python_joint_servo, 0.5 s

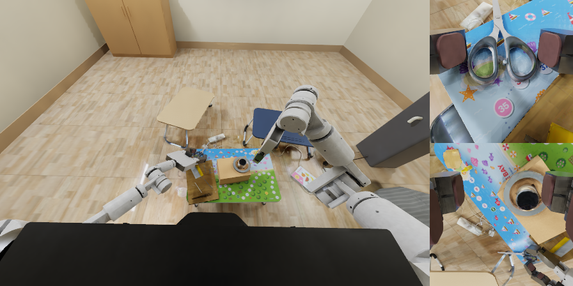R joints 145 -86 42 96 40 -120 1, 517 -264 270, 18 0 -98, -82 55 -15, 101. L joints -90 -90 128 -74 8 22 -10, 663 106 17, 65 -44 -62, -57 -82 -1, 63. Torso joints 42. Base. Camera 65 -3 965, 59 0 -80, 2 -100 2
right.servo_j([2.535, -1.493, 0.729, 1.676, 0.702, -2.089, 0.020])
right.gripper.move(0.101)
left.servo_j([-1.563, -1.575, 2.235, -1.285, 0.134, 0.379, -0.175])
left.gripper.move(0.063)
torso.move(0.042)
base.move(0.000, 0.000, 0.000)

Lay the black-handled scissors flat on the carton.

left.servo_j([-1.573, -1.582, 2.234, -1.261, 0.136, 0.364, -0.172])
left.gripper.move(0.031)
